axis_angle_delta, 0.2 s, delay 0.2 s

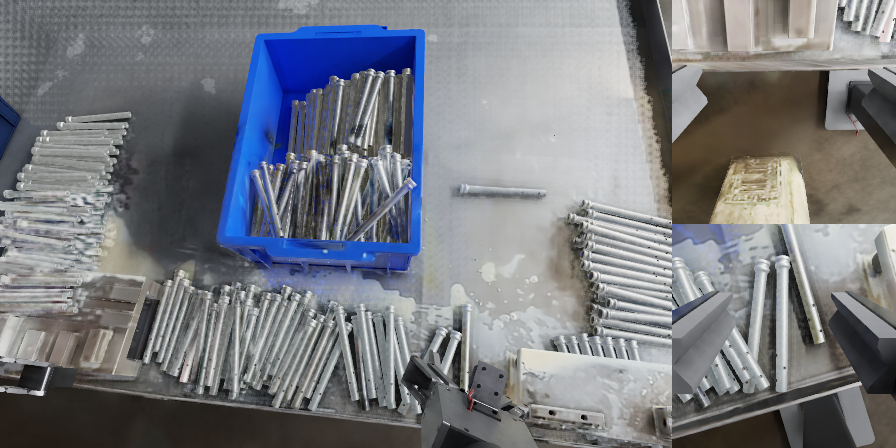R 377 -27 92, 39 -2 -92, -29 -95 -11, 54. L 318 467 147, 2 -1 -100, -1 -100 1, 82. Camera 338 45 650, 36 16 -92, 12 -98 -12

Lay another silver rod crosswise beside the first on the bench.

right position: -0.1 0.4 -1.8; rotation: 0.24 -0.22 -0.95 0.4; gripper: 5.6
left position: 0.1 0.1 0.1; rotation: 0.37 -0.13 0.92 0.1
